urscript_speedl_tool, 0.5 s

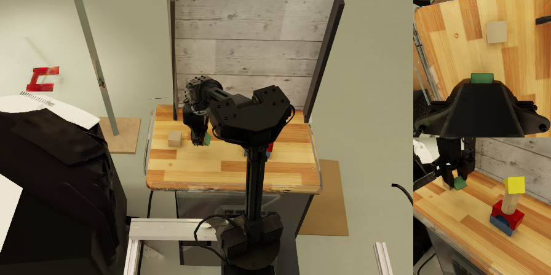R -16 733 562, 0 100 1, 20 -1 98, 29. Camera 809, 0 80 60, 100 0 0

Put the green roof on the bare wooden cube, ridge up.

speedl(in_tool([0.095, 0.037, -0.002, -0.02, 0.01, -0.05]), a=5)
rq_move(255)
